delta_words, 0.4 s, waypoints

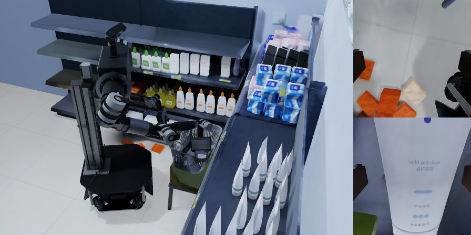R 178 1556 1755, 7 98 -17, 100 -7 0, 74. L -92 1580 2159, 22 98 -4, -18 0 -98, 74. Base. Head -27 39. Camera 966, 0 56 83, 100 0 0

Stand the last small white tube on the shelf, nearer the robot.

R left 1 down 3 close 1 L right 0 B500500500
